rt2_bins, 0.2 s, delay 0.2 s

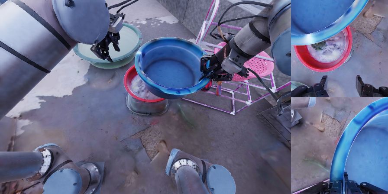R 368 -257 556, 15 18 -97, 60 76 23, 6. L 482 120 587, 17 -9 -98, -86 46 -19, 57. Camera 76 -8 907, 51 -2 -86, -2 -100 1

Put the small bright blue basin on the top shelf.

0 108 99 158 124 123 99 255 128 128 128 128 128 128 89
